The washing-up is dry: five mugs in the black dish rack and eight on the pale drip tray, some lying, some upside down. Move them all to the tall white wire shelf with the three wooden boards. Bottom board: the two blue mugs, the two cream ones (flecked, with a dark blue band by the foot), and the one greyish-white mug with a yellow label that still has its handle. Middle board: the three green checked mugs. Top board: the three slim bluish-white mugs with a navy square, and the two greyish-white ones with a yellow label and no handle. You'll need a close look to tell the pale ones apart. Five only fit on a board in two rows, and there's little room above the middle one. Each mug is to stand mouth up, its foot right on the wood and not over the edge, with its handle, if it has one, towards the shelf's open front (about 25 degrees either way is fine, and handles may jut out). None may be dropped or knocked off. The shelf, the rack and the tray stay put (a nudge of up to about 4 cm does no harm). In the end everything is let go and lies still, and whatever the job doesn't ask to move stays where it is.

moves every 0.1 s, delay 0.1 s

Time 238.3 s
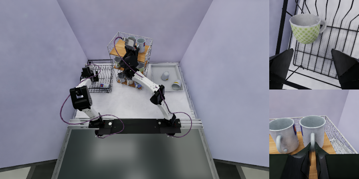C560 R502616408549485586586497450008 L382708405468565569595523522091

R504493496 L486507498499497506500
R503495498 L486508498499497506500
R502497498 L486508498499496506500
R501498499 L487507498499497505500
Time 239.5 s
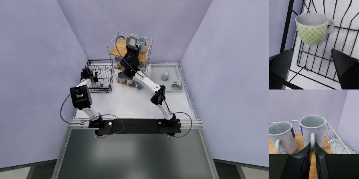C560 R503614407550484585586500450008 L378710405462563567593528525091

R500502501
R500502500
hold
R499502500
R500502500
hold
R500502501
R499502500
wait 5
R505503505 L496502511
R509504508 L491505522502501500500
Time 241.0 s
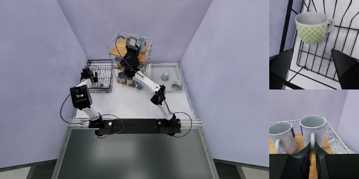C560 R503614407550484585586500450008 L378710405462564567593528525091

R512504513499501500493 L487509529
R514500514 L486509528
R511498514502500503493 L487504525504500501500
R505497510502499502493 L491496520505500501500
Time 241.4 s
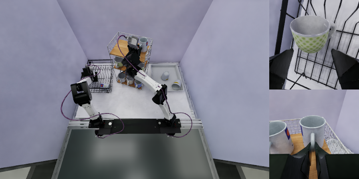C560 R507616411552486584585498447008 L375717410463567565593527525091

R502499508502498502493 L492494519505501502500
R501500507503497501493 L493494517505501502500
R501500506503497501493 L493497516504501502500
R501500505503497501493 L493499514504500502500
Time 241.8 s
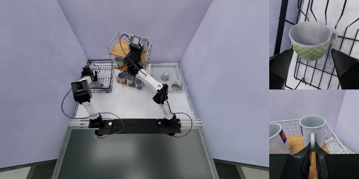C560 R509618413552487584585498447008 L374718414464566566593527525091

R501499504503498502493 L493498513503500502500
R500500504502499501493 L493497513504500502500
R500501503 L493496514504500502500
R499502502 L493495512504501502500
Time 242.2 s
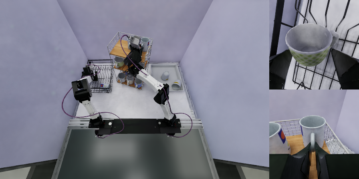C560 R509618413552486584585499447008 L373721416464567565593527525091

R499502502 L495494510504501502500
R499501502 L496492509504501502500
R499501502 L496490508504501502500
R499501502 L496491508504501502500
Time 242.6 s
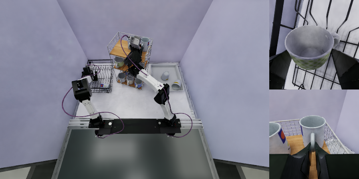C560 R509618413551486585585499448008 L372722416464567565593526525091

R499501502 L496491508504501502500
R499501502 L497491507503500502500
R499501502 L498494505
R498501502 L499497502
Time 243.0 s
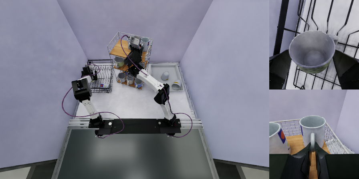C560 R509618413552486584585499448008 L371720418463564567593527525091

R498501502
R498501502 L501502499
R498501501 L501502499
R498501501 L501502499
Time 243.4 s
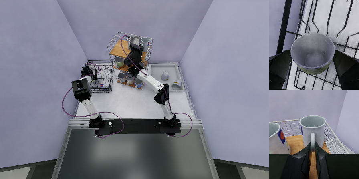C560 R510618414552486584585500448008 L371719419463564568593527525091

R498501501 L501502499
R498501501 L501502499
R498502501 L501502499
R498502501 L501501499
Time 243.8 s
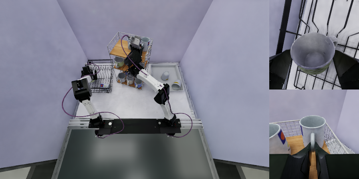C560 R510618414552485584585501448008 L371719419463564568593527525091

R498502501
R498502501
R499502501
R499502501
R499502501
R499502501
R499502501
R499502501
R499502501
R499502501500500499514 L501501499500500500460
R499502501500500499514 L501500500500500500460
R499502501500500500513 L500500499500500500460
R500505500 L500500500501500500460
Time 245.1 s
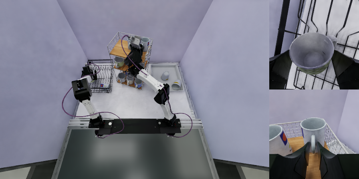C560 R509617414550484585586502449020 L371720418463564567593527525085

R501506500497501499500 L500500500501500500460
R501506500497501499500
R501506500497502499500
R501505500497501499500
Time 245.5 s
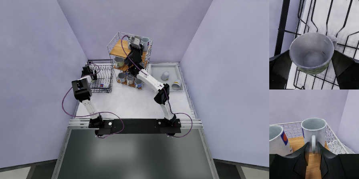C560 R509617414550484585586502450020 L371720418463564567593527525085

R501505499
R501504499
R502503499
R503500498
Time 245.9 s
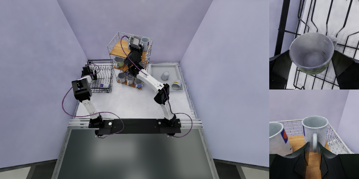C560 R508618414550485585586499450020 L371719419463564568593527525085

R503499498
R502498498
R502497498
R502496498
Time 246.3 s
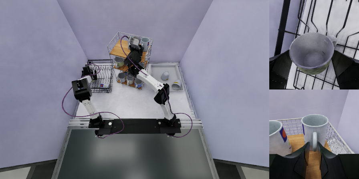C560 R509619414550485585586499449020 L371719419463563568593527525085

R502496498
R502496499
R502496499
R502496499
R502496499
R502496499
R502496499
R502496499
R501496499
R501496498
R501496498
R501496498
R501497499
R501497499
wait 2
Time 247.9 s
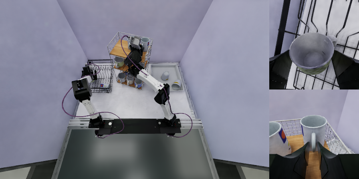C560 R509619414551485585586500449020 L371719419463563568593527525085

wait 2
R498499494501501501500 L501489495498500499490
R496499489 L503479492497500499490
R490502482 L503466492497500499490
R485507478501500500500 L503454496
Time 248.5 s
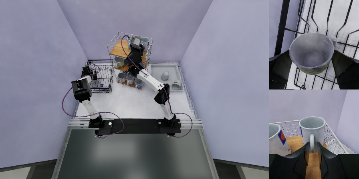C560 R510617413552485584585501448020 L372720416463566566593527525085

R473508474501493498500 L506440504502503499490
R466509474502487495500 L507427512507506498490
R475505481501488495500 L505431516510506499490
R475495482505484497500 L515434514512510497490
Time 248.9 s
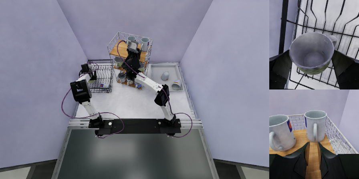C560 R503620406546484587588499453020 L374713413468573561595524521085

R471492484506480498500 L524441509512514495490
R469498488505481496500 L525449508510515495490
R461503487504478495500 L531448507512517494490
R457508488503477495500 L536449506513518494490
